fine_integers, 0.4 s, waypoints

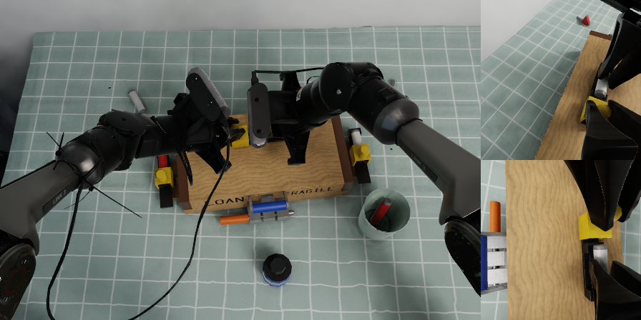R 363 -26 105, 17 45 -88, 97 10 24, 11. L 358 31 116, 37 -67 -64, -87 -48 0, 15. Camera 3 0 849, 38 3 -93, 0 -100 -3
36312,-2634,10454,-18717,-21943,-6975,1133,35783,3133,11584,21595,-12711,10172,1495

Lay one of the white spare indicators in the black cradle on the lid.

36176,-2808,10085,-18734,-22003,-6816,0,35782,3107,11585,21571,-12734,10175,0
